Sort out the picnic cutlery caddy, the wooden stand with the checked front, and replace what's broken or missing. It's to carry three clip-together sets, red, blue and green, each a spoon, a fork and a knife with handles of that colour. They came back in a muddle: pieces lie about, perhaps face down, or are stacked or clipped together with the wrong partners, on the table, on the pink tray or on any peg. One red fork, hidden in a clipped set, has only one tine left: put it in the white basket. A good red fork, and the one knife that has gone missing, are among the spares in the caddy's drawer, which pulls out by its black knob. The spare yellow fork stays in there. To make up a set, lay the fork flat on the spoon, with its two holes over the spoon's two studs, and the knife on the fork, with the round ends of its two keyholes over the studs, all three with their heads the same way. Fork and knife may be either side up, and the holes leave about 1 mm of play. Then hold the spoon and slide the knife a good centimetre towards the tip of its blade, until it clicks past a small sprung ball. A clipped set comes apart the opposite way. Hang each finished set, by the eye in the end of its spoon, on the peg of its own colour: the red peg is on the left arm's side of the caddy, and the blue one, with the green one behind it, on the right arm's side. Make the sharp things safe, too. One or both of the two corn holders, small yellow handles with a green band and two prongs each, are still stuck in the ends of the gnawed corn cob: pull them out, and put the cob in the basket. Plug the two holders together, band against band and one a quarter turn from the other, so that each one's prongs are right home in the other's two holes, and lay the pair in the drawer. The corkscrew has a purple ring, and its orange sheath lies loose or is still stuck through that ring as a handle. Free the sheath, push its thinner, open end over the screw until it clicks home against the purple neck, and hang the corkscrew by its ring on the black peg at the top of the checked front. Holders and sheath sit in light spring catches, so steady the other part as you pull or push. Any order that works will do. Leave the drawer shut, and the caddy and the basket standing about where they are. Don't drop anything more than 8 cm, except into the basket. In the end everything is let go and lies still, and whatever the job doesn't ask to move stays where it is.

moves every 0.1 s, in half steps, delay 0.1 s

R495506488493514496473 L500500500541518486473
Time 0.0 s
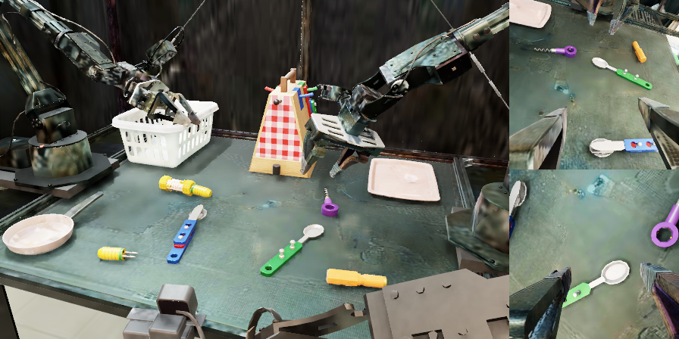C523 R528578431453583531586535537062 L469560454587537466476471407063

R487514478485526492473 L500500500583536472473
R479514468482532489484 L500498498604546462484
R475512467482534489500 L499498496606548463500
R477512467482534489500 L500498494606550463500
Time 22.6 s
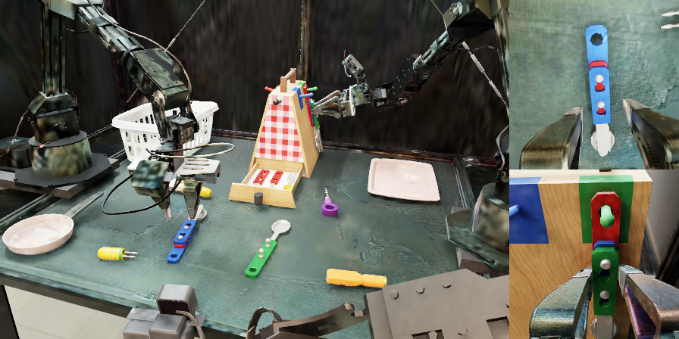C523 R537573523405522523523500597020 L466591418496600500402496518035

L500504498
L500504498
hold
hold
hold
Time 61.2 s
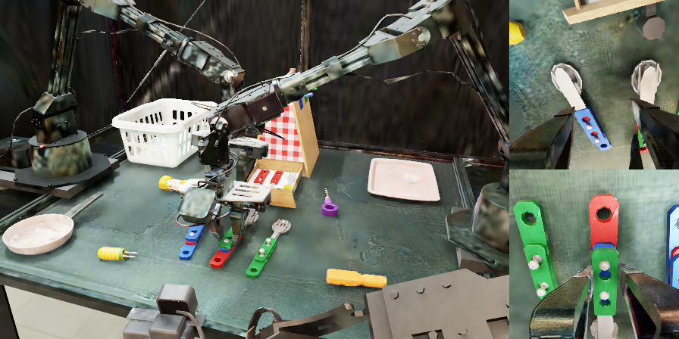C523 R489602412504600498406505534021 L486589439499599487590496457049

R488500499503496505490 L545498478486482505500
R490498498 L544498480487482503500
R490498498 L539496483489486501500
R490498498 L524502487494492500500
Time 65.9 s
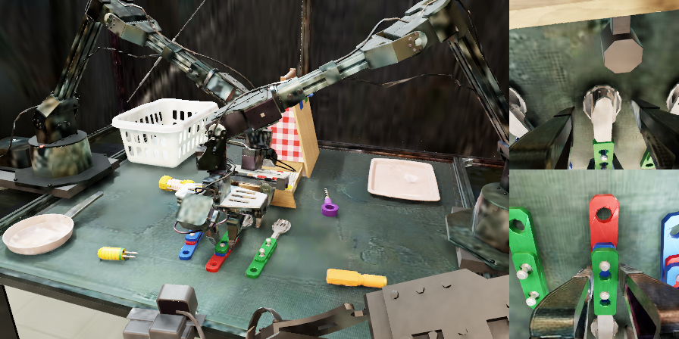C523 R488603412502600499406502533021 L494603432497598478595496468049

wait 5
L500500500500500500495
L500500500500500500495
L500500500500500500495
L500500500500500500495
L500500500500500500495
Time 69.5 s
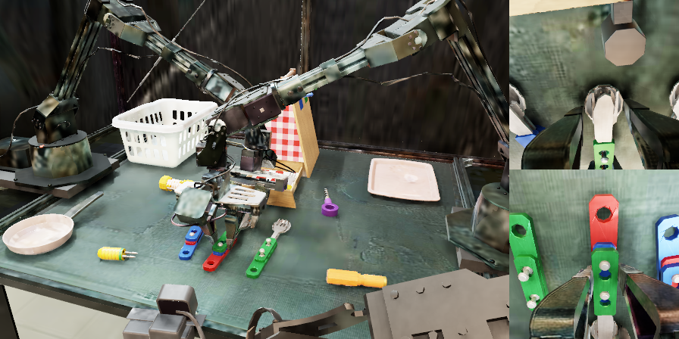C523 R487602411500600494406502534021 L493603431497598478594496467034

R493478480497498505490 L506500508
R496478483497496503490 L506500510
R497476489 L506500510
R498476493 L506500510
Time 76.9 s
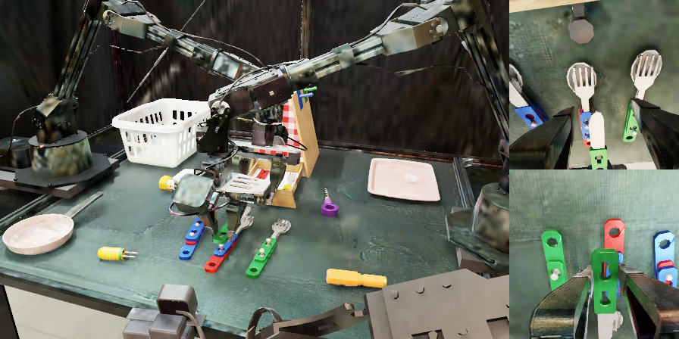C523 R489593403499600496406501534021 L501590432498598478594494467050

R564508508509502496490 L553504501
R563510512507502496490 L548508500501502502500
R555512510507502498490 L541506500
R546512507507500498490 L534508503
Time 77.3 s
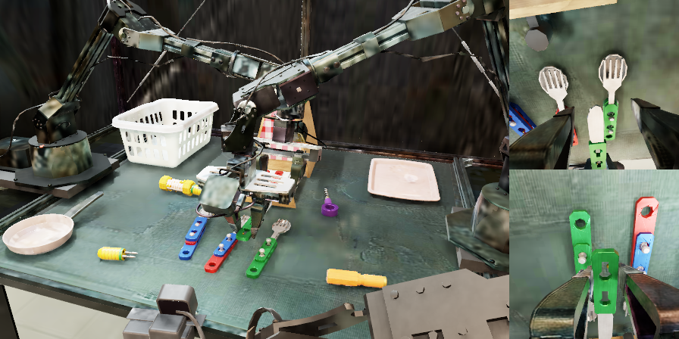C523 R498592404500600500407500536020 L510589431498598478594494465050

R531520502 L520518503
R517528496 L509528506
R511532497 L503530505
R509532496 L501530504501500502500
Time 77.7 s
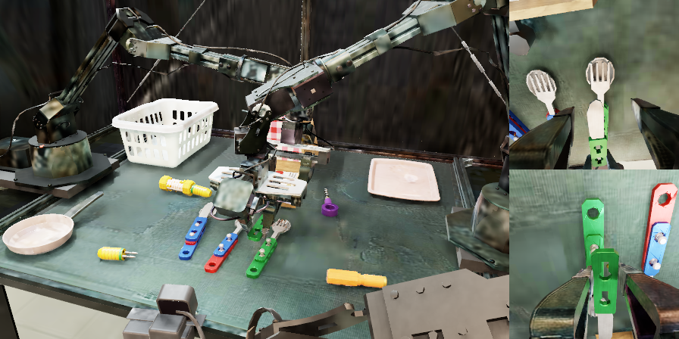C523 R502593405499600503407498536020 L513589430498598478593494465050

R509534496 L499532504
R512540495500500494490 L495534503
R514542495500500492490 L496534501
R514536495500500492490 L495528503
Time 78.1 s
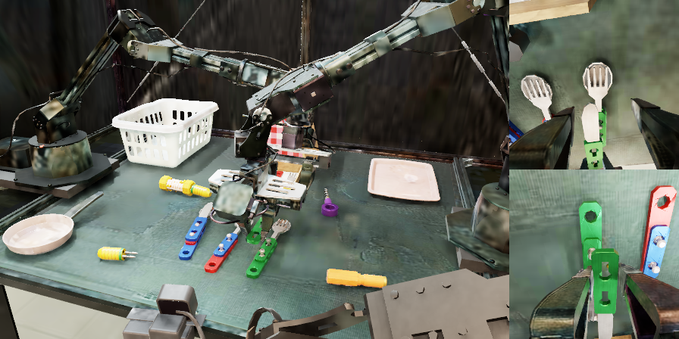C523 R501595405498600503407497535020 L513592430498598478594494465050

R514530495500500492490 L493524502
R514528495500500492490 L493520502
R513526497500500494490 L493520504
R513524497500500494490 L493518502
R513524497500500494490 L493518502
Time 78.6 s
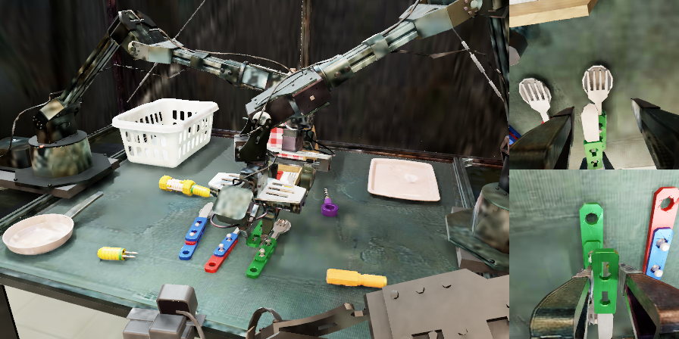C523 R502596405499600503407498535020 L513593430498598478594494465050

R509520496 L495514503
R507512498 L497510503
R505506497 L498504501
hold
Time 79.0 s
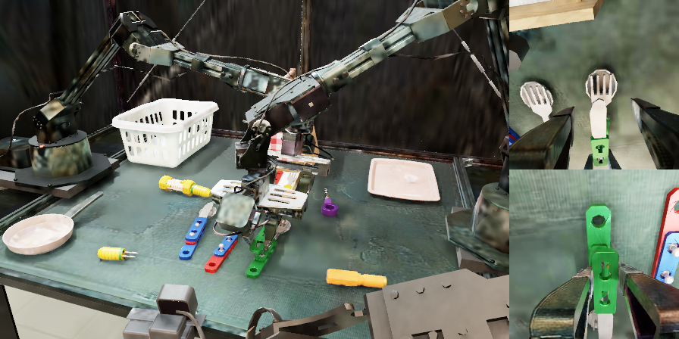C523 R503599405501600502407500536020 L513595430497598479594496465050

hold
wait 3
R502502500 L500514498
R502506500499500498490 L501524496
R502506499 L500530494
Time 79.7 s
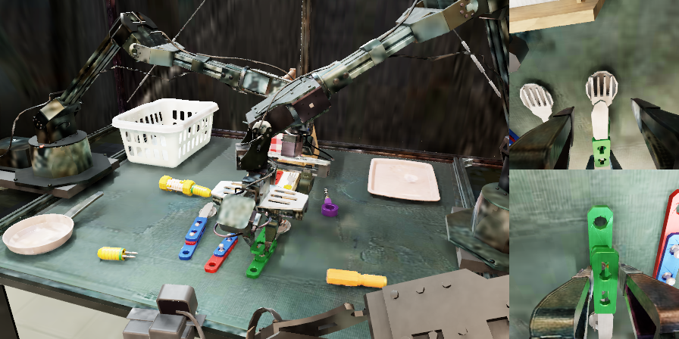C523 R503599405501600502407501536020 L513596430497598479594496465050

R504504501499500498490 L498524493
L498522493
L496518493
L496518491
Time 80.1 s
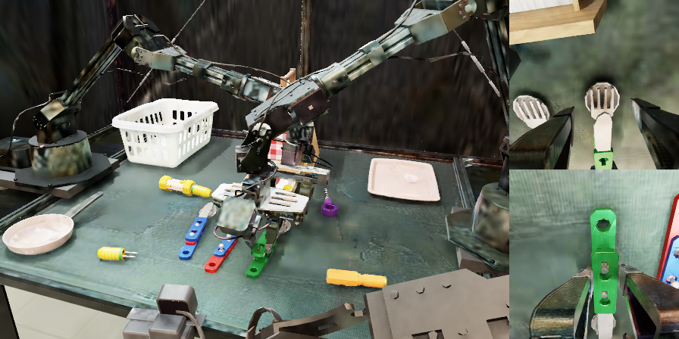C523 R504600404502600502407502536020 L513600430497598479594496465050

L496518491
L496518491
L498512493
L497506495
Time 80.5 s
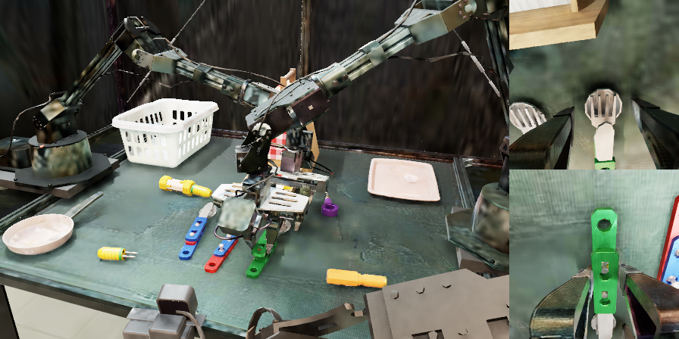C523 R504600404503600502407502536020 L512603429497598479594496465050

L497502495
L497500495
L499500496
L500500494
L499500496
hold
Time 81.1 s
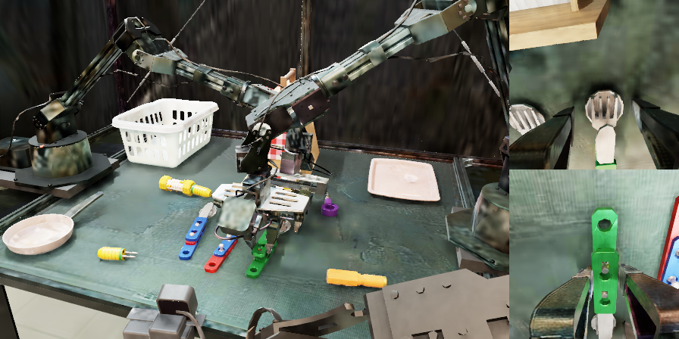C523 R504600404503600501406502535020 L512604429496598479594496465050

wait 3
R500502502
R497504503500502500490
R497504503
hold
hold
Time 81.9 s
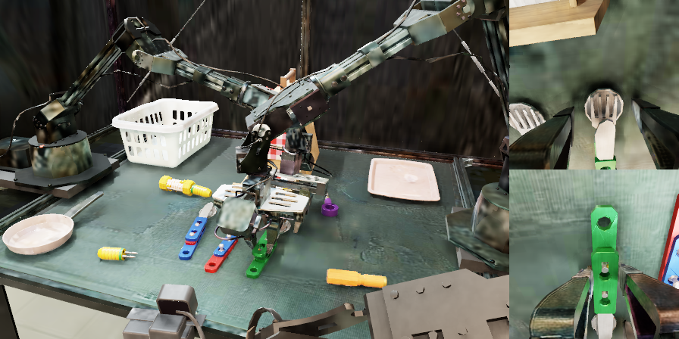C523 R504601405503600501407502536020 L512604429497598479594496465050

hold
R496498499
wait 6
R502506500
R504510501501500496490
R504514499
R504514499
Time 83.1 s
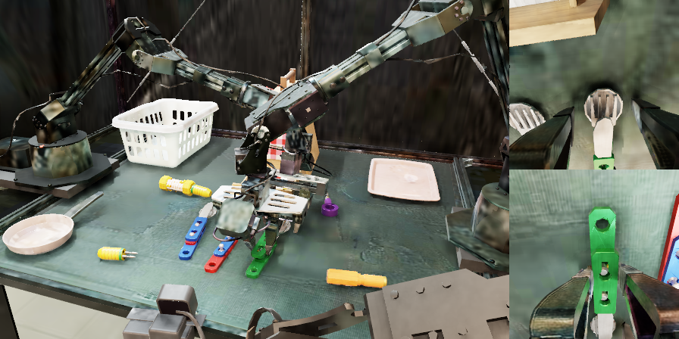C523 R504602405503600501407503536020 L512604429497598479594496465050

R500510500
R498510500
R500506500
hold
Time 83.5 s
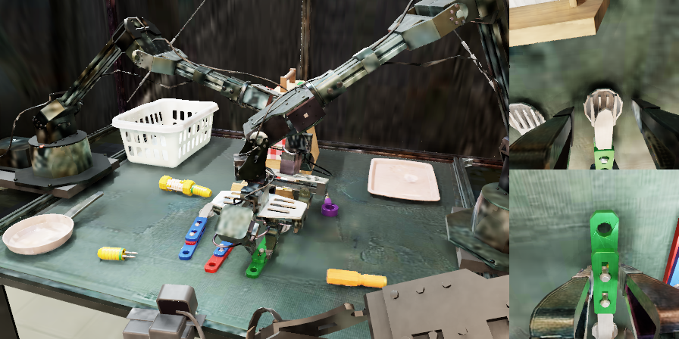C523 R504603405504600502407503537020 L512604429497598479594496465050

hold
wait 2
L500500498500500500460
L500500498500500500460
L500500500500500500464
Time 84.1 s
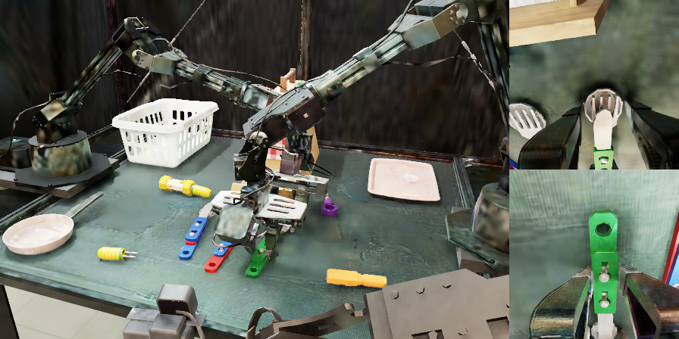C523 R504603405504600502407503537020 L512604429497598479594496465035

L502500500500500500468
L502500500500500500468
L500500498500500500468
hold
hold
hold
hold
R500498498
R500494498
R502496499
R504500499
R502500499
hold
hold
R503498497
R503498497
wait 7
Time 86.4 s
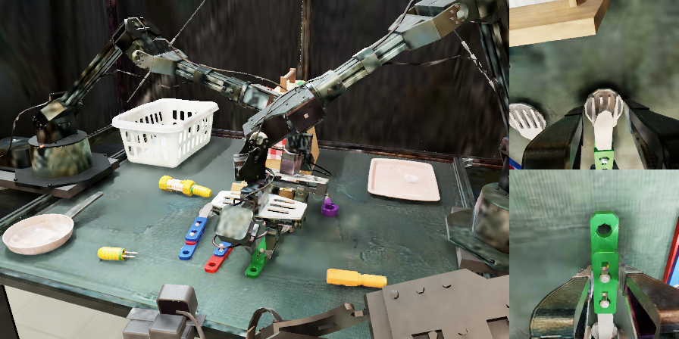C523 R504603405504600502407503536020 L512604429496598479594496465033

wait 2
R501498504
R502498507
R501496511500500498490
R501496513
R503492521
R501488527500500502490
R504490534
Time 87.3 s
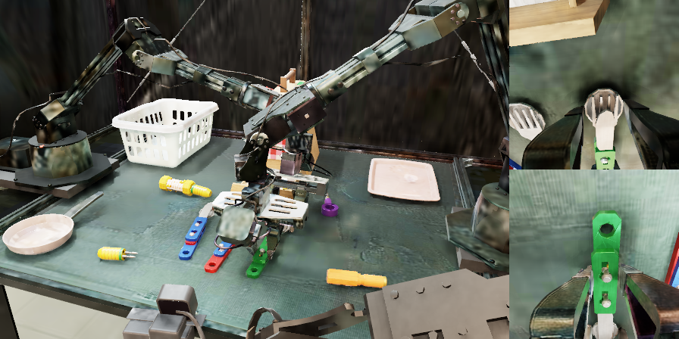C523 R504603405505600502407504535020 L512604429497598479594496465033

R503490536
R503490538
R502490540
R502488542 L497498495
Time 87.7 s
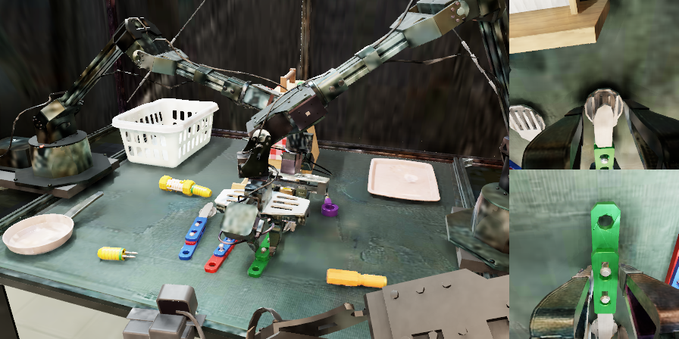C523 R505603408505600501406504535020 L513604429497598479594496466033

R502490542 L497498495
R499492527 L497500495
R497492520 L497500495
R496494516 L497500495
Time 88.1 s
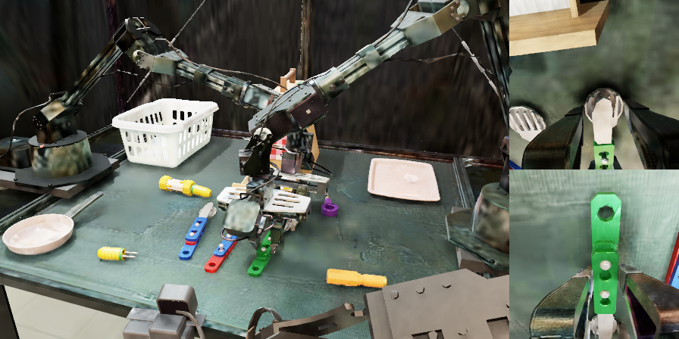C523 R506603409505600501406504534020 L513604430497598479594496466033

R496496509 L497498495
R497496505 L499500496
R496498499500502498490 L499500496
R497500497 L499500496
R498498501
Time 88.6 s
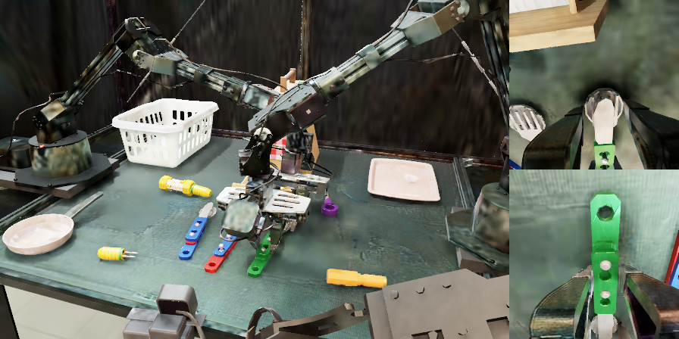C523 R506603408505600501407504535020 L513604429497598479594496466033

R497500505
R499500506
R499500506
R496500507
R497502505
R497500505
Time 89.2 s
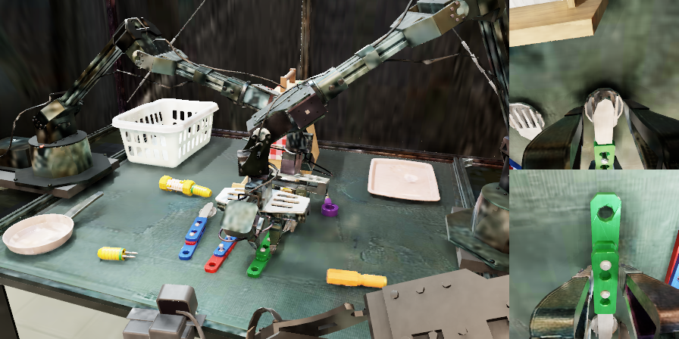C523 R505603408506600501407505535020 L512604429497598479594496465033

R499500504
R499498504
R499500504
R499498504
hold
R500500502 L500500502500500500518
R500504500 L500500502500500500518
L500498502500500498515
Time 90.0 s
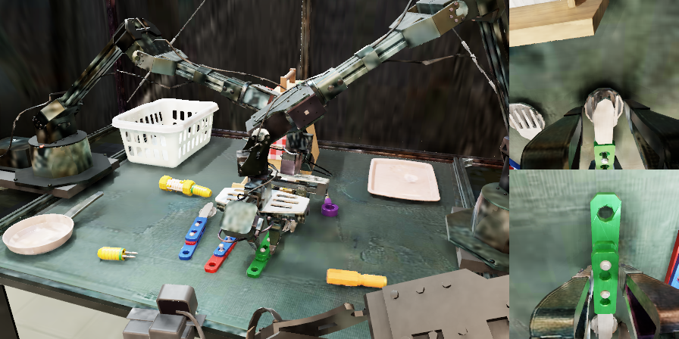C523 R505603408506600501407505535020 L512604428496598479593496465041

R497502495 L504498507
R499502496 L507498512
R499502496 L507496512
R497502495 L505496512
R499502496 L505498512
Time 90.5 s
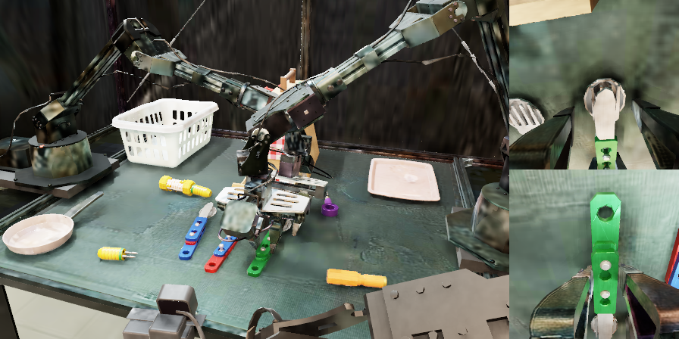C523 R506603409506600502407505536020 L511604427496598479593496464050

R499502496 L505498512
R497500495 L504496509
R499500496 L502498507
R501500496 L501498502
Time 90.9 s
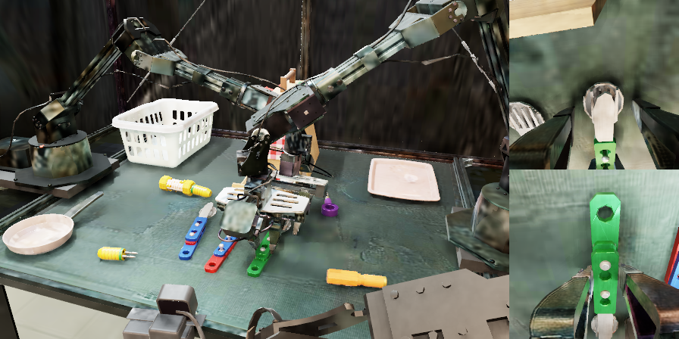C523 R505603409506600502407505536020 L512604428497598479593496464050

R501500496
hold
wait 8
L507480520
L516462543
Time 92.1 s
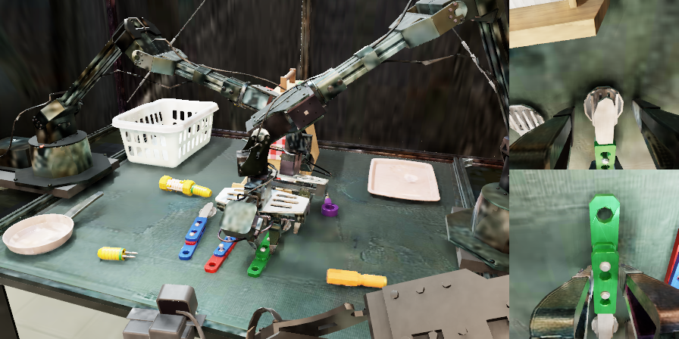C523 R505603408506600502407505536020 L512604429496598479594496465050

L526448560
R500488500 L500444558499494498500
R500474500 L466446545497492497500
R500476502 L466464520
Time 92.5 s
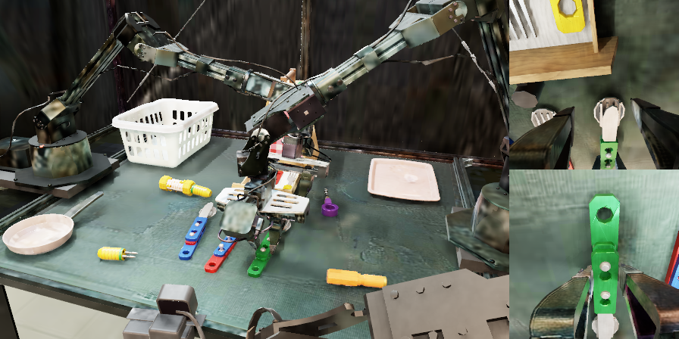C523 R506603408507600502407506536020 L512598438496598479595497468050

R501460502499502504490 L452478502499496498500
R507448504498504508490 L434488492500494500500
R513438505498504508490 L421486486500490500500
R513456505499504506490 L442490483
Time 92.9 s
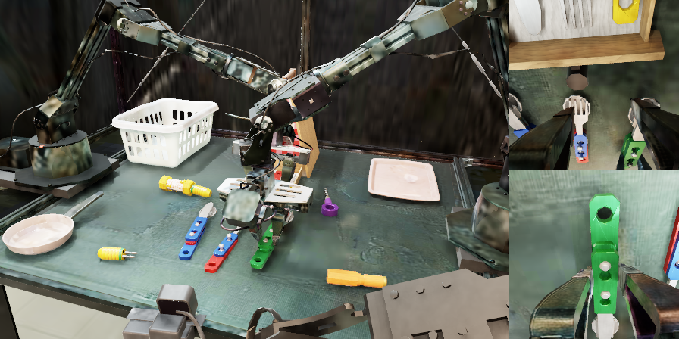C523 R507597408505600501407505536020 L503594441498598479596496472050

R528456511496508507490 L442494494498494500500
R546446514495512511490 L433496506498492500500
R555436518495516513490 L422492513500490500500
R541452519495514511490 L442494508500492500500
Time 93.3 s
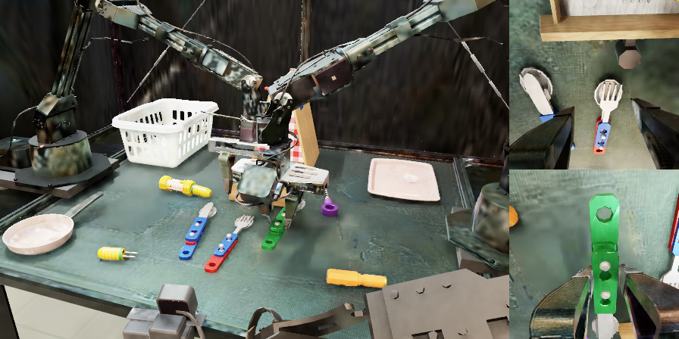C523 R512589408501600499408501539020 L492592441499598478597496477050

R543456517495512511490 L443498514500492500500
R549452517493514511490 L435500521500492502500
R557442519493516513490 L427498529500490502500
R543458517494512509490 L445500521500492502500
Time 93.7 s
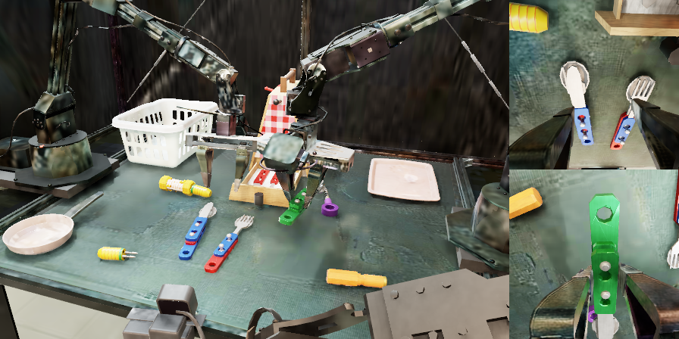C523 R520580410493600496411496545020 L481590444501598478598495482050

R545462520496514509490 L471518509
R552458521493516511490 L488536499
R558448525493518513490 L491546494499500504500
R544464521494514509490 L489542493
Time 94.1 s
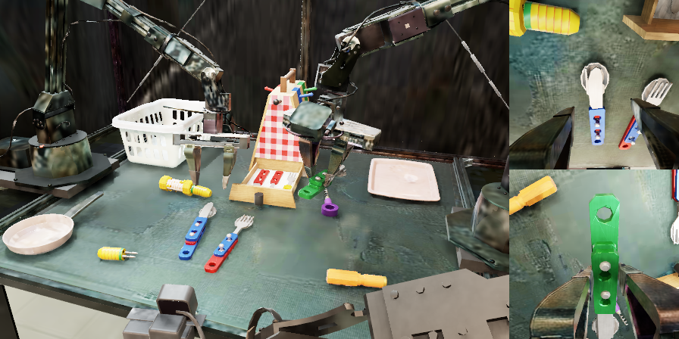C523 R528571412485599493415491552020 L477590445504597478599493486050

R542470529493514511490 L489534495500502506500
R548470537490518514490 L489526495502504507500
R552462546490522516490 L489524495502504507500
R548468555489524520490 L491522496501504504500
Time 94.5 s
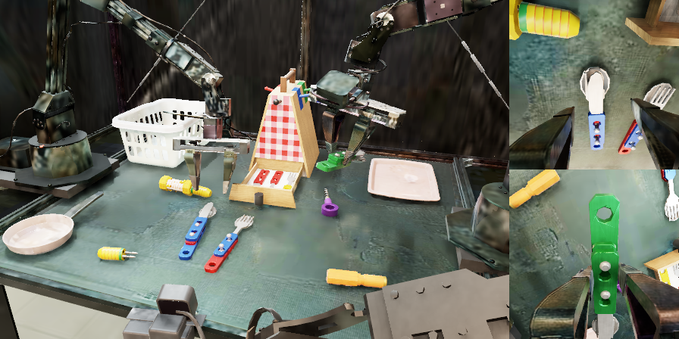C523 R536563417475596491421485560020 L477592445504597478599493486050

R544476563486524521490 L493520496
R535486558487522517490 L490522498500502506500
R527494565487524517490 L492516498
R521500571485524519490 L494510499
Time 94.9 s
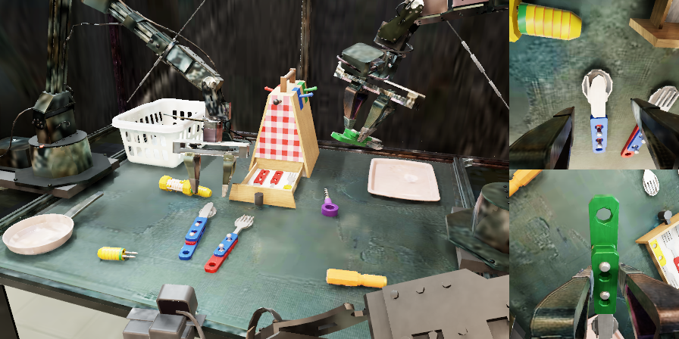C523 R544558427461591489431479570020 L477594445502598478599494486050

R518504568487524517490 L496504499
R515510572487524517490
R508512574485522519490
R508516576485524519490
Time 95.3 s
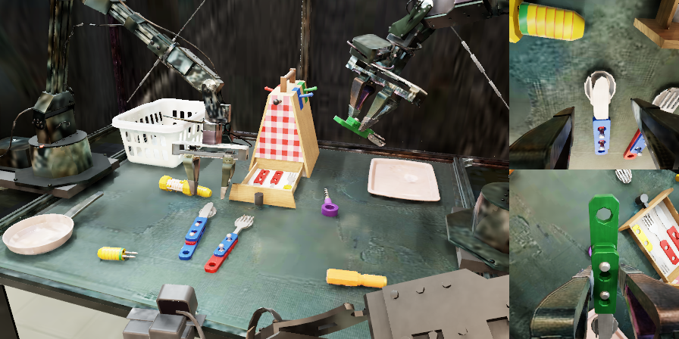C523 R547557439449585489443475578020 L476595445501598478599495485050

R507520578483526518490
R505522580482524520490
R505522580483524518490
R504520583484524521490
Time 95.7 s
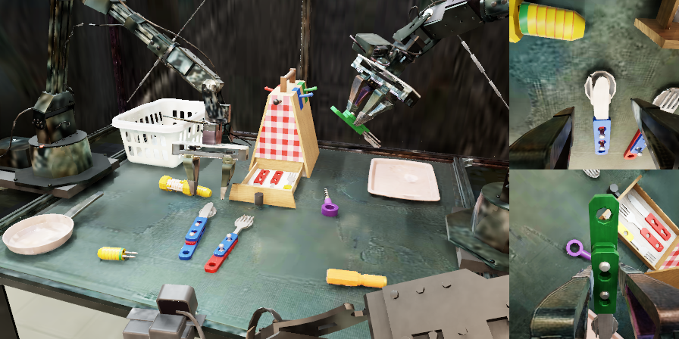C523 R548559452438578491456475586020 L476595445501598478599495485050

R503518585486524523490
R504514583486524521490
R505512588486524521490
R504512590486524523490
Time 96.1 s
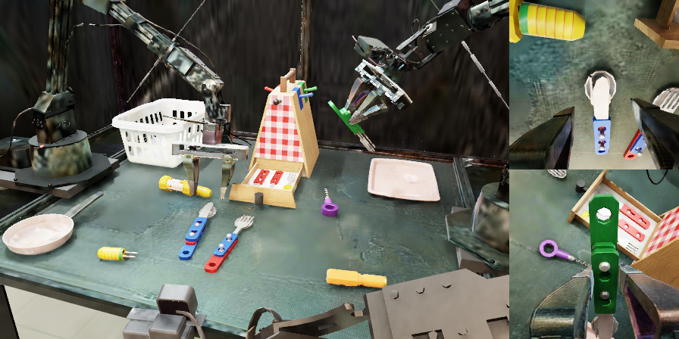C523 R548562465428569494470476592020 L476595445501598478599495485050

R505514586486524523490
R505512588486524523490
R507512588486524523490
R508512584486522523490
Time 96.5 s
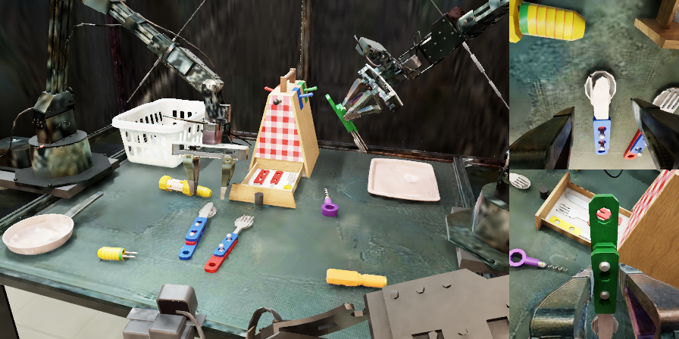C523 R549564479419559499485480597020 L476595445501598478599495485050

R509512587488522524490
R509512589488524524490
R509510587488524524490
R509510587488522524490
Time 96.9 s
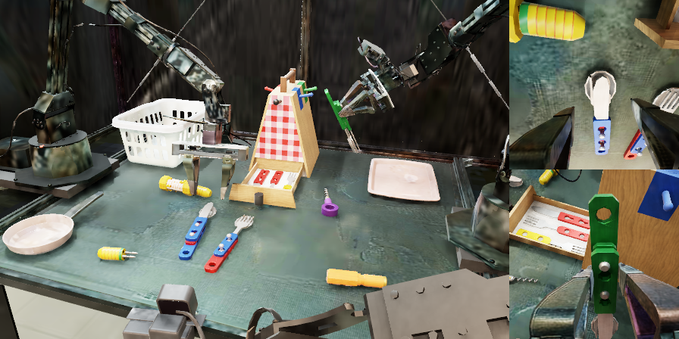C523 R549566493413548506499486599020 L476595445501598478599495485050

R509510589490522524490
R511510585490522524490
R510508581490522522490
R511506573491520520490
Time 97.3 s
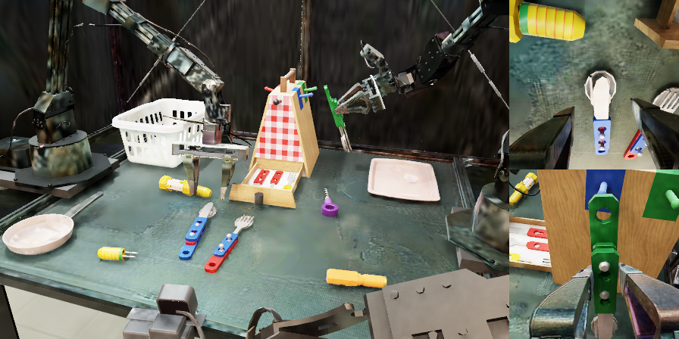C523 R549568507408537514513493599020 L476595445501598478599495485050

R511504565494516517490
R511504554494514515490
R511502546495512513490
R502502532496508509490
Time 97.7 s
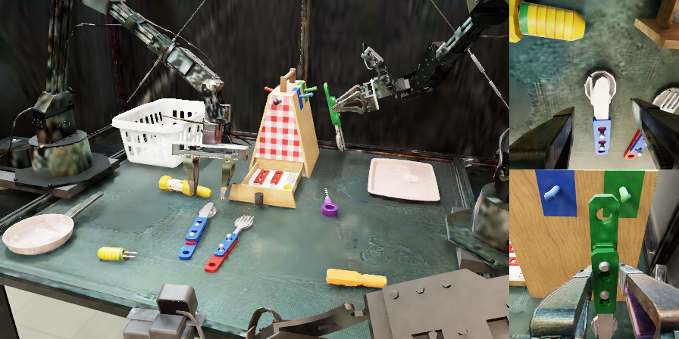C523 R550570516407530520521498598020 L476595445501598478599495485050

R495500519497506505490
R490500514
R485500509
R483502508
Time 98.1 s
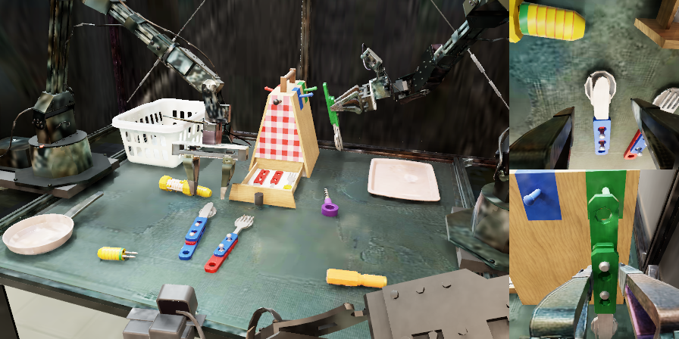C523 R549570519407528523524500597020 L476595445501598478599495485050

R483502508
R488500507
R494498507
R499496506
